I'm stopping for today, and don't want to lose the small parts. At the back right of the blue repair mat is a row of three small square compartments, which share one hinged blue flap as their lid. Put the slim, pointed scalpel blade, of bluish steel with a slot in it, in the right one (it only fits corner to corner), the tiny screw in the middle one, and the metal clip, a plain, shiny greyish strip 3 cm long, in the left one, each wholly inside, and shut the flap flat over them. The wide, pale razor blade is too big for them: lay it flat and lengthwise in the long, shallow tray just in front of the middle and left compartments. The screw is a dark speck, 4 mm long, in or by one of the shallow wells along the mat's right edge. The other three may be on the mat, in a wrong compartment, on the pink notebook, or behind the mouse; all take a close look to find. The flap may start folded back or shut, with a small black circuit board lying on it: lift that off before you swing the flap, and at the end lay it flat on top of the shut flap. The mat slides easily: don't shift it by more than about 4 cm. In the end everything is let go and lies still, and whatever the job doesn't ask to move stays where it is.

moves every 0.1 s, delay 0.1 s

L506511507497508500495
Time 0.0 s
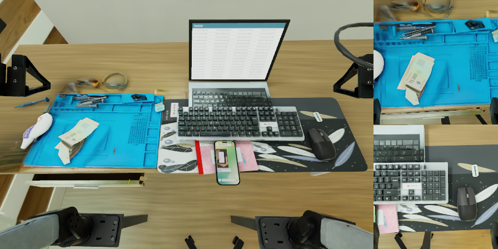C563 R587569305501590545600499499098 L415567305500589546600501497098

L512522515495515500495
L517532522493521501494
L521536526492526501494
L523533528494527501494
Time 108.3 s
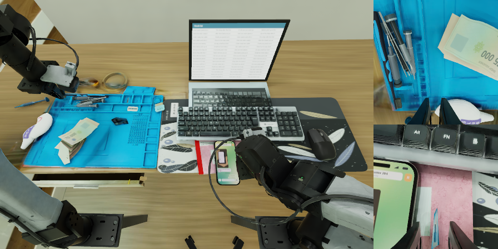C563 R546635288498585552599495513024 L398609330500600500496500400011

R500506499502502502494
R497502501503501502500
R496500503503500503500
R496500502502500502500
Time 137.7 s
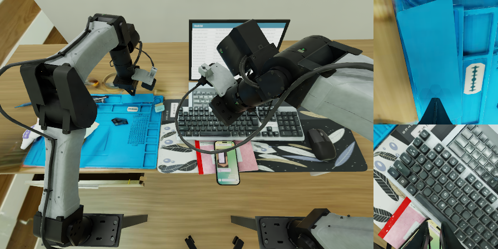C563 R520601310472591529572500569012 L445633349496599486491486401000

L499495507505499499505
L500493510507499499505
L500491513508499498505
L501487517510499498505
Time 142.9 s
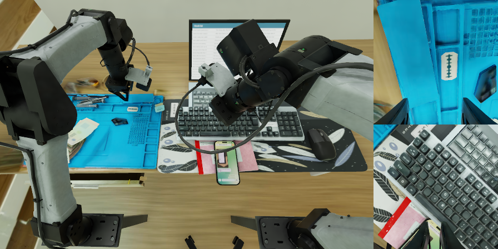C563 R520601310472591529572500569012 L442625341497600491493491401048

L485492469503494499500
L486493467503494499500
L487493470504494498500
L492493482505495498500
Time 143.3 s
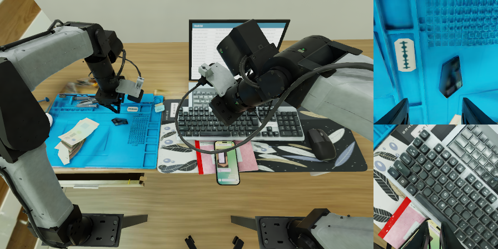C563 R520601310472591529572500569012 L438626330497599487497487401048

L496501491506496498500
L500508497507497498500
L501507498506498498500
L502506502506498498500
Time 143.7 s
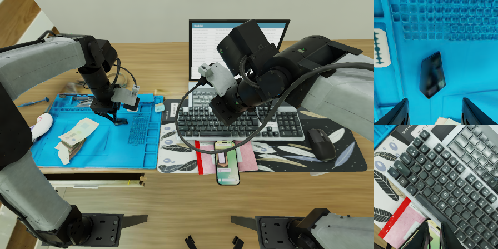C563 R520601310472591529572500569012 L435631323497599488500488401048

L502502506508499498500
L502503505507499498500
L502499504506499498500
L502497506506499498500
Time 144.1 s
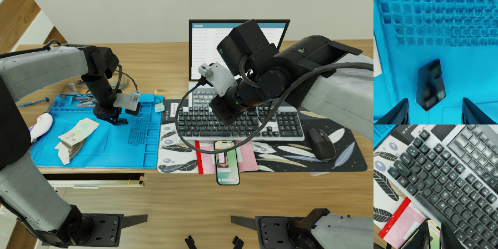C563 R520601310472591529572500569012 L435634323497599490500490400048

L502498505506499498500
L502500503505499498500
L502501502505499498500
L502500503505499498500
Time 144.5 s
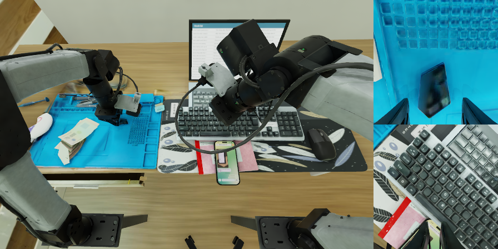C563 R520601310472591529572500569012 L435636324498600492500492400048

L502497503505499498500
L502494503504499498500
L503492503504499498500
L503491502503499498500
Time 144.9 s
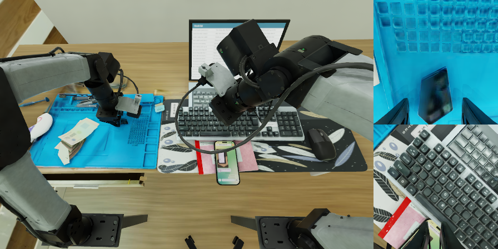C563 R520601310472591529572500569012 L435638324498600493501493400048

L503491502503499498500
L503491502503499498500
L502492501503499498500
L502494501
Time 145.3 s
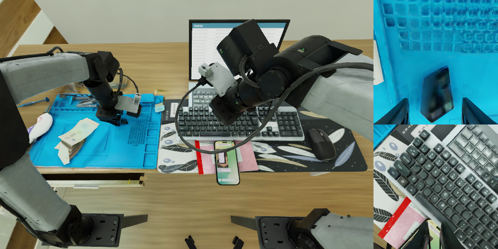C563 R520601310472591529572500569012 L435637325499600495501495400048

L501498500
hold
hold
hold
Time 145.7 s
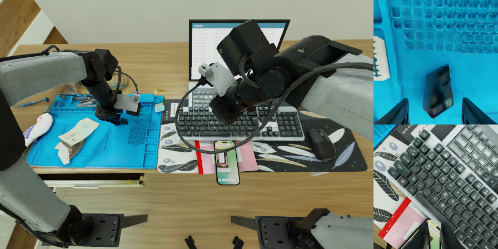C563 R520601310472591529572500569012 L436636325500600497501497400048

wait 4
L498505498
L497508497
L497507497
L498506499
L499505501
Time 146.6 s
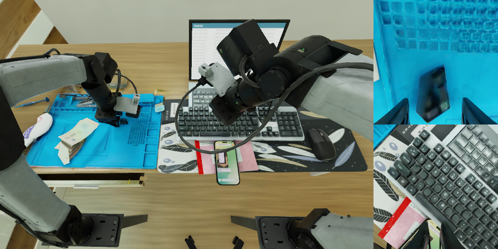C563 R520601310472591529572500569012 L435638324500600496502496400048

L499505501
L499505501
L499504501
L500504501501502500500
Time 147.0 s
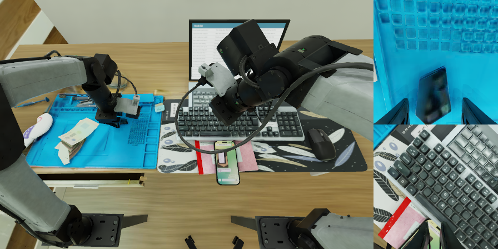C563 R520601310472591529572500569012 L434639324500600497502497400048

L500505500
L500505500
L500505501502501500500
L500506502
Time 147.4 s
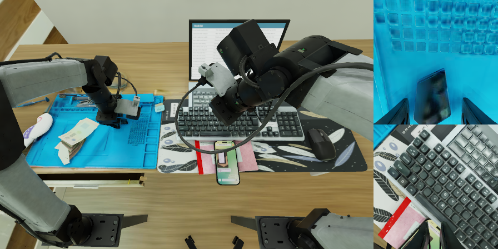C563 R520601310472591529572500569012 L434640323500600497503497400048

L500504502
L500502502
L500502502
L500502501
L500502501
L500502501
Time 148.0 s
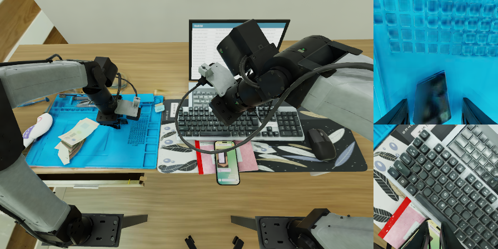C563 R520601310472591529572500569012 L434641323500600498503498400048

L500502501
L500502500
L500502500
L500502500500501500494
L500502500500501500494
L500502499499501501488
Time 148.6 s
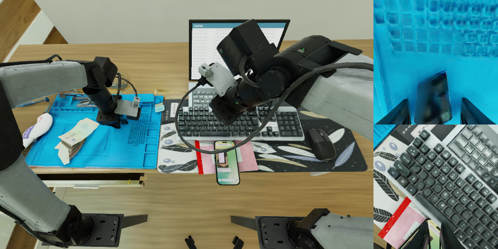C563 R520601310472591529572500569012 L434641324500600499502499400044

L500502499499501501488
L500502498499501501488
L500501497498501501488
L500501497498501501488
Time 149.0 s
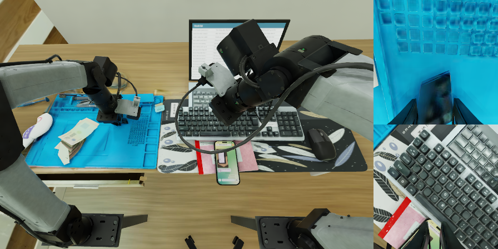C563 R520601310472591529572500569012 L434641324500600500502500400032

L500501497498501501494
L500501497498501501494
L500501497498500501494
L500501497498500501504
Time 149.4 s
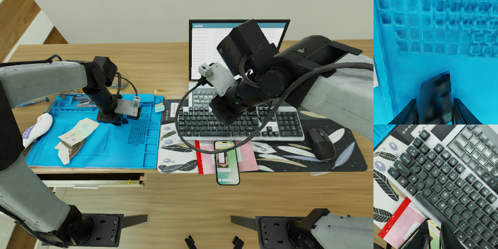C563 R520601310472591529572500569012 L434641324500600500502500400032

L499501497
L499501497
L499501497
L499501497
L499501497
L499501497
L499501497
L499501497
L499501497
L500501497
L500501497
L500501497
L500501497
L500501497
L500501497
L500501497
L500501498
L500501498
L499501497
L499501498
L499501498
L499501498
L499493498
L499485498497500500500
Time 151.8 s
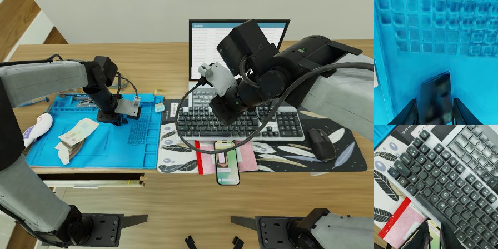C563 R520601310472591529572500569012 L434641324500600499502499400032

L500478499496500500500
L501471506
L503466516504500499500
L503463520506500499500
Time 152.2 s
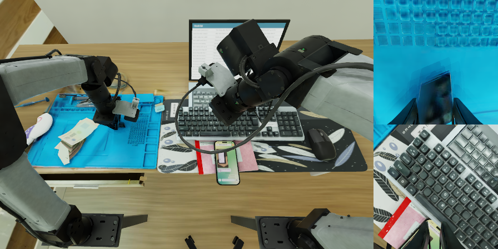C563 R520601310472591529572500569012 L433637319498599487502487401032

L509465530507500498500
L514469538508501498500
L520479547509502498500
L524486551510502498500
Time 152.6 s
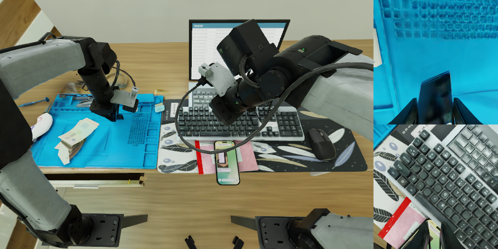C563 R520601310472591529572500569012 L435630324497599486501486401032

L519489542510501497500
L519490543511501497500
L518488543512501497500
L519487545513501497500
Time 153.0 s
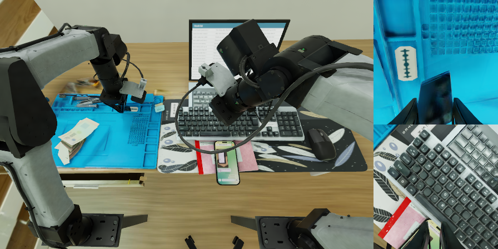C563 R520601310472591529572500569012 L440630334497599486499486401032

L519490542513501497500
L516490537512501497500
L514491536511501497500
L513490535511500497500
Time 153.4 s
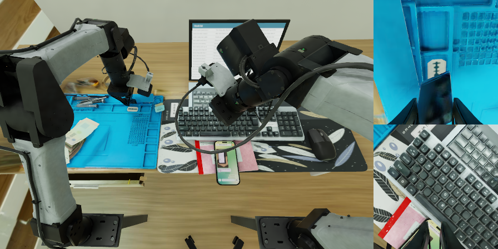C563 R520601310472591529572500569012 L444630341497599488497488401032

L512490532511500497500
L510492526511500497500
L508494523511500497500
L507496522511500496500
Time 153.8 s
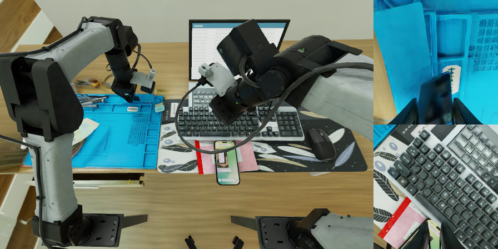C563 R520601310472591529572500569012 L445631344497599488497488401032

L507499523511500496500
L507500523511500497500
L508499524512500496500
L507497524512500496500
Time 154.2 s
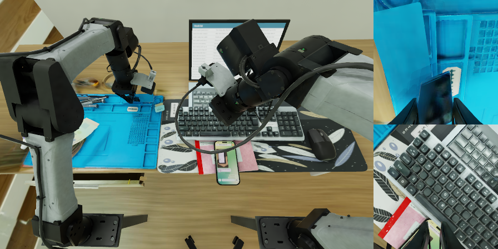C563 R520601310472591529572500569012 L445632344497599488497488401032

L507495523512500496500
L507493524512500496500
L508492524512500496500
L507492524512500496500
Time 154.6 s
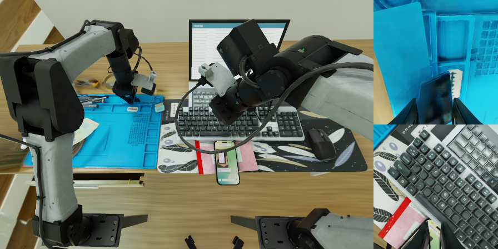C563 R520601310472591529572500569012 L445633344497599488497488401032

L507492522511500497500
L506491519510500497500
L506491515508500497500
L505491511506500498500
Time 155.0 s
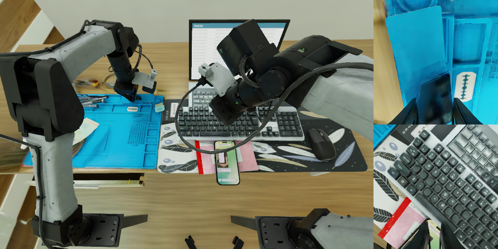C563 R520601310472591529572500569012 L446634348498600494497494400032

L504491507504500498500
L503491504503500498500
L502493502
L501494500
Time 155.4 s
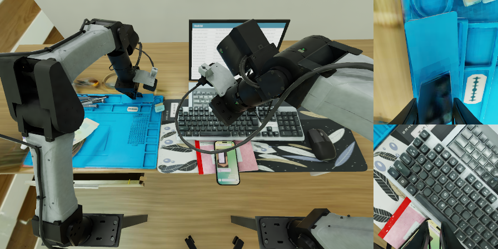C563 R520601310472591529572500569012 L447633349499600497497497400032

L500494499
L499496499
L499499499
L499502498
